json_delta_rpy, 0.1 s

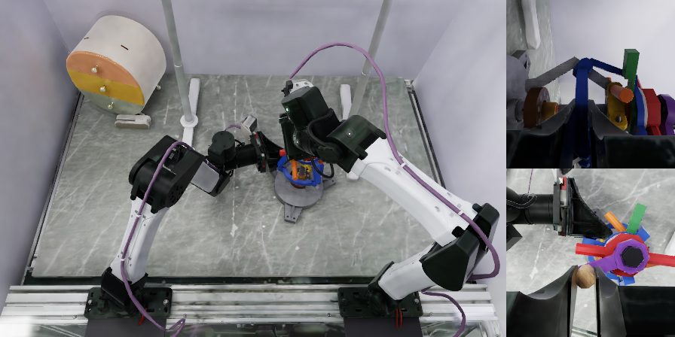R 300 -76 254, 67 21 -72, 30 -95 0, 17. L 358 -91 116, 27 -96 3, 3 4 100, 12. Camera -175 42 954, 51 -4 -86, -1 -100 4

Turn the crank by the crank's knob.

{"right": {"position": {"x": 3.9, "y": -0.2, "z": -0.1}, "grip": 0.00}, "left": {"grip": 0.00}}
